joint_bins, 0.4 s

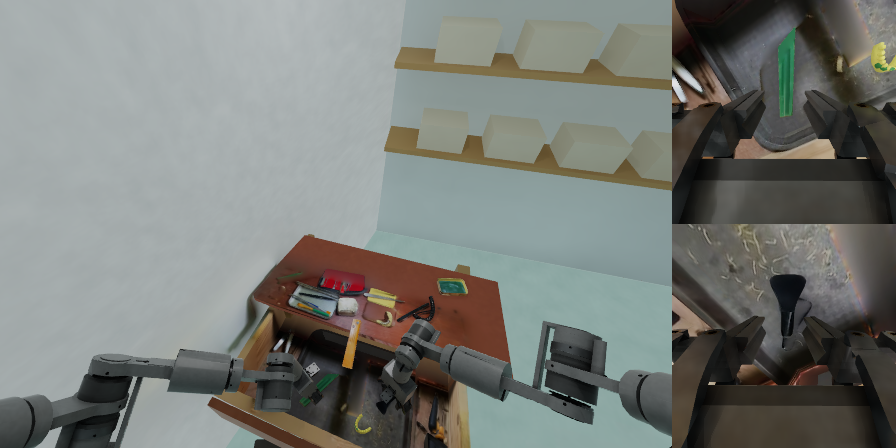R joints 127 -94 -140 -37 32 62 -76, 383 -175 31, 1 -3 -100, 80 60 -1, 44. L joints 58 97 -9 -56 -25 56 -42, 400 87 91, 14 -11 -98, -75 -66 -3, 45. Torso joints 50. Base. Camera 108 1 1084, 71 0 -70, -1 -100 -1

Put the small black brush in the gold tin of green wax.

129 127 130 136 133 122 123 160 128 128 128 128 128 128 128 159 128 128 128 128
